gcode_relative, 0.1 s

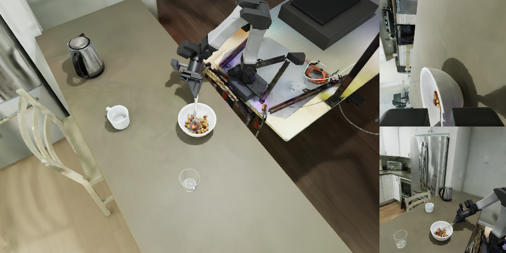R 303 -30 90, 75 51 -43, -33 -27 -90, 2. Camera 772 551 1094, -30 -40 -86, -80 60 0

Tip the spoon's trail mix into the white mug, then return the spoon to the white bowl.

G91 G1 X-0.8 Y-1.0 Z5.6 A0.8 B-1.0 C0.0 S0.0
